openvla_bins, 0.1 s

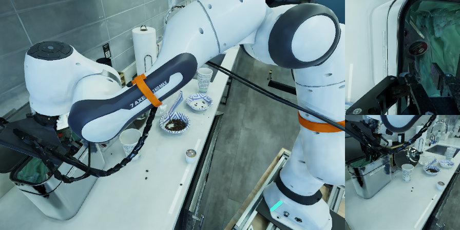R -337 119 551, -36 68 64, -91 -40 -9, 29. Camera 650, 0 -77 -64

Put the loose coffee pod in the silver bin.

128 128 128 128 128 128 80
